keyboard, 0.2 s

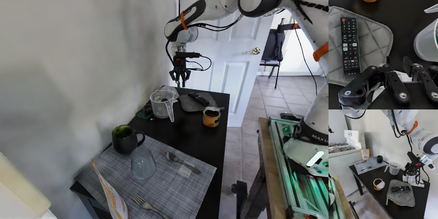R 86 405 869, 5 88 -47, -92 -15 -37, 25. Camera 530, -2 55 83, 100 4 0

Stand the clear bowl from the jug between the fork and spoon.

> a24 r11 s14 e2 j3
